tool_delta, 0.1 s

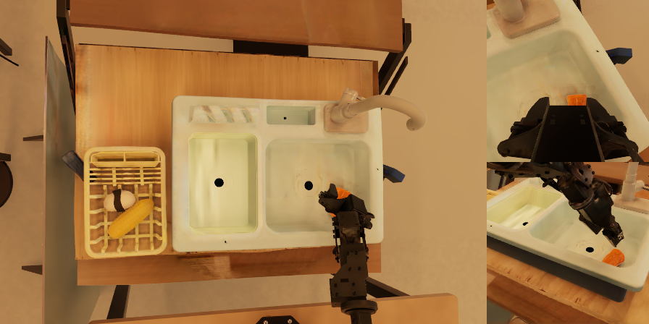R 341 702 -37, 32 83 45, 88 -9 -46, 45. Camera 796, 22 97 4, 98 -22 0

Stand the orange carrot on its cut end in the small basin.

R499508506497499497501
